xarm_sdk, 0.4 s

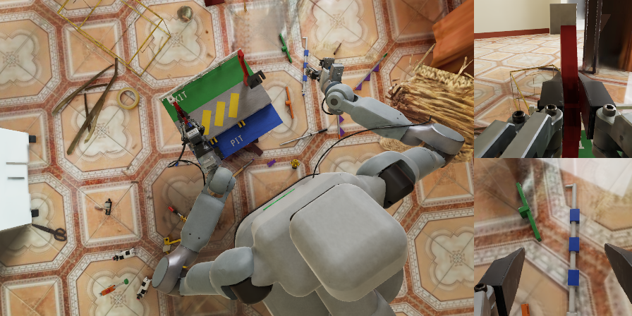R 427 -451 202, 60 -28 -75, -53 -84 -12, 67. L 529 132 440, 100 -6 2, -6 -100 -1, 12. Camera 223 91 1533, 4 -3 -100, -56 -83 0
right.set_servo_cartesian([426.7, -450.7, 202.3, -171.1, -40.8, -38.0])
right.set_gripper_position(560)
left.set_servo_cartesian([529.0, 132.3, 440.1, -38.1, -88.7, -145.1])
left.set_gripper_position(101)

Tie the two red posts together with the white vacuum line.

right.set_servo_cartesian([431.4, -456.4, 131.8, -175.6, -41.6, -37.9])
right.set_gripper_position(564)
left.set_servo_cartesian([529.0, 132.1, 440.3, -37.4, -88.7, -145.8])
left.set_gripper_position(84)
